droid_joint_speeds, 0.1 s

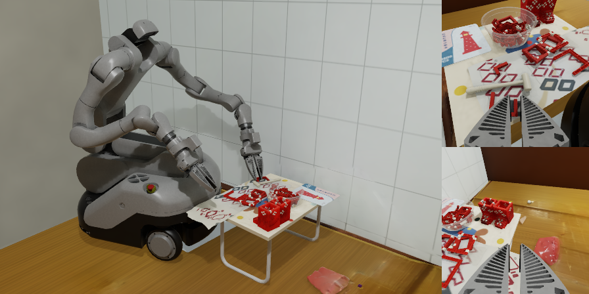R joints -84 -9 -1 -153 37 -66 -40, 420 -236 140, 74 -10 -67, -14 -99 0, 20. L joints 46 52 23 -108 -23 46 -32, 499 169 24, 38 -47 -80, -77 -63 0, 20. Camera 976 -1670 868, -32 88 -34, 94 34 0

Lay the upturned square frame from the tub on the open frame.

[0.00, 0.00, 0.00, 0.00, 0.00, 0.00, 0.00, 0.83, 0.00, 0.01, -0.02, -0.03, 0.00, 0.03, -0.01, 0.82]
